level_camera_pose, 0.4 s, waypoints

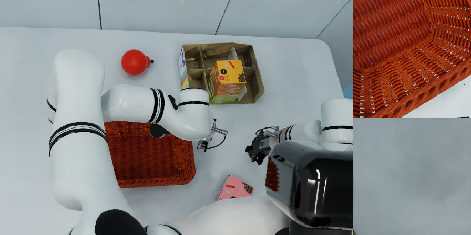R 328 819 277, -14 97 18, -33 13 -94, 0. L 213 820 309, 33 92 20, 28 -30 91, 0. Camera 928, 14 91 40, 99 -15 0
R582705319486597518467513406000 L553705327533592520528470591000

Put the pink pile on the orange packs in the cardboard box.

R589717284484598510447500415000 L563716300533594504550479584000
